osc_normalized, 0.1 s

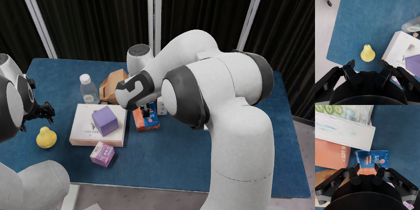R 503 56 50, 0 0 -100, -93 -37 0, 53. L 323 407 130, 0 -1 -100, 49 -87 0, 85. Camera -150 -105 1007, 58 9 -81, 15 -99 -1

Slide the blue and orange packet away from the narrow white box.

[0.000, -0.001, -0.017, 0.004, 0.003, 0.001, -0.43, 0.000, 0.000, 0.000, 0.000, 0.000, 0.000, -1.00]
